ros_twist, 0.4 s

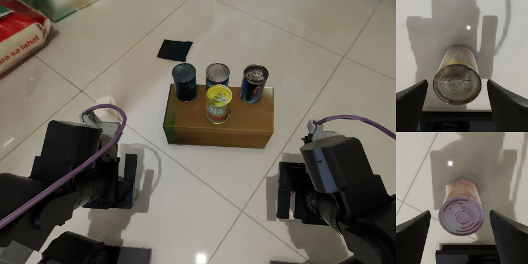R 150 -175 79, 45 1 -90, 1 -100 -1, 76. L 145 212 74, 42 0 -91, 1 -100 0, 75. Camera 50 4 577, 44 7 -90, 8 -100 -4

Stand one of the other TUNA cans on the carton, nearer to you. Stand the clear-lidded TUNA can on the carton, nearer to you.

right_twist: {linear: {x: 0.002, y: 0.001, z: -0.007}, angular: {x: 0.00, y: 0.00, z: 0.00}}
right_gripper: {position: 0.076}
left_twist: {linear: {x: 0.002, y: -0.001, z: -0.009}, angular: {x: 0.00, y: 0.00, z: 0.00}}
left_gripper: {position: 0.076}
